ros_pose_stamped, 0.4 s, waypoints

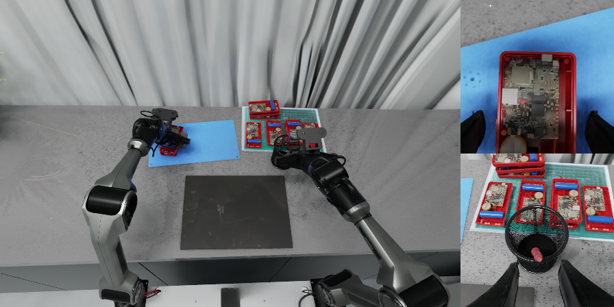R 348 -202 168, 75 5 -65, 8 -100 2, 31. L 497 214 32, 53 -8 -84, -17 -98 -1, 84. Camera -95 18 821, 56 -2 -83, -1 -100 2
right_pose: {position: {x: 0.3478, y: -0.2025, z: 0.1684}, orientation: {x: -0.909, y: -0.039, z: -0.416, w: 0.009}}
right_gripper: {position: 0.0308}
left_pose: {position: {x: 0.4971, y: 0.2140, z: 0.0319}, orientation: {x: 0.956, y: -0.085, z: 0.280, w: 0.019}}
left_gripper: {position: 0.0842}

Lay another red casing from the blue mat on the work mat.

right_pose: {position: {x: 0.3539, y: -0.1933, z: 0.1734}, orientation: {x: -0.900, y: -0.043, z: -0.433, w: 0.025}}
right_gripper: {position: 0.0297}
left_pose: {position: {x: 0.4971, y: 0.2139, z: 0.0317}, orientation: {x: 0.956, y: -0.085, z: 0.280, w: 0.019}}
left_gripper: {position: 0.0844}
